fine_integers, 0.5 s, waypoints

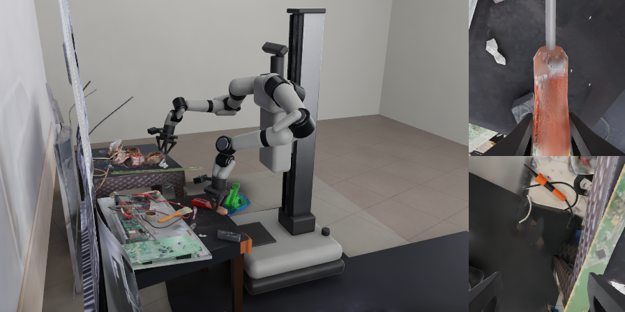R 463 -391 138, 32 10 -94, 33 -95 1, 57. L 389 247 106, 6 -8 -100, -82 -57 0, 24. Base. Camera 833 1616 840, -33 -88 -34, -94 35 0
46298,-39076,13775,-30056,-5039,-5171,5658,38906,24722,10644,27421,-14372,1379,2395,0,0,0

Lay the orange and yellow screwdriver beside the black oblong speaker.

46299,-39066,13761,-30063,-5033,-5160,5732,33128,25809,4917,28507,-10733,410,0,0,0,-5
